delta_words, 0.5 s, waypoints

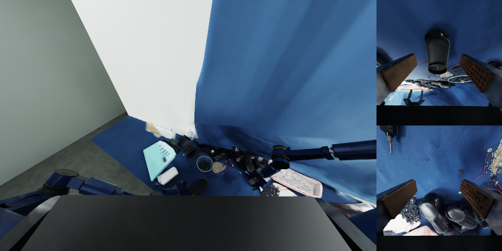R 431 801 237, -3 100 3, -47 -5 88, 74. L 29 815 199, 49 83 28, -49 -1 87, 74. Base. Camera 896, 1 71 71, 100 -1 0

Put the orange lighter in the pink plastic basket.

R right 162 up 67 near 67 tipaway 5 ccw 5 tipright 12 open 2 L right 0 tipaway 0 open 2 B500500499
